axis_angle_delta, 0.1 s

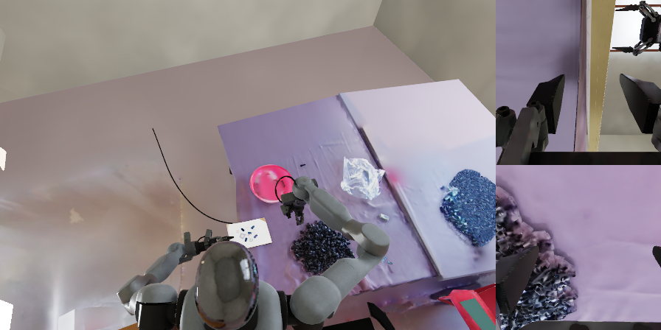R 496 -278 85, 0 0 -100, 97 26 0, 98. L 402 41 3, 25 -97 0, 0 0 100, 51. Camera -121 -44 1450, 57 0 -82, 1 -100 0

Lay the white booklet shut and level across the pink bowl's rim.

right position: 1.2 -3.6 2.5; rotation: 0.18 -0.40 -0.90 0.7
left position: 0.0 0.0 0.0; gripper: 5.1
